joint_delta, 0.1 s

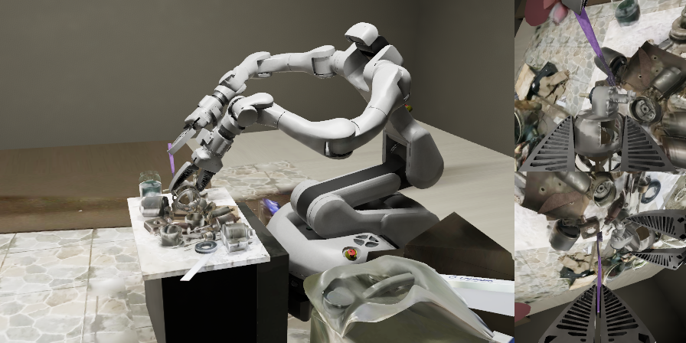R joints 28 -60 -84 -117 -57 10 46, 691 -72 254, 76 31 -57, -13 93 33, 5. L joints -7 33 59 -102 15 65 -57, 685 58 155, 54 -23 -81, -84 -25 -49, 83. Camera 1020 1686 823, -32 -88 -34, -94 34 0

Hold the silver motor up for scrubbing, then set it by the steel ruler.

R501506503498504494507495 L500494498491505515506459
